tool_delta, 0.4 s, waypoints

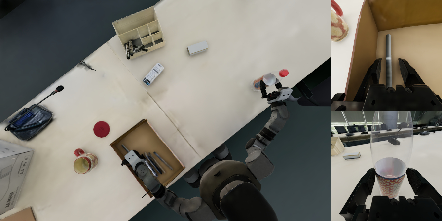R 498 786 185, -18 17 97, 98 3 17, 64. L -188 885 -183, -55 74 38, 73 22 65, 37. Camera 901, 0 100 5, 100 0 0

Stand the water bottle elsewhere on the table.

R495508499495503497459 L497502501498497499499
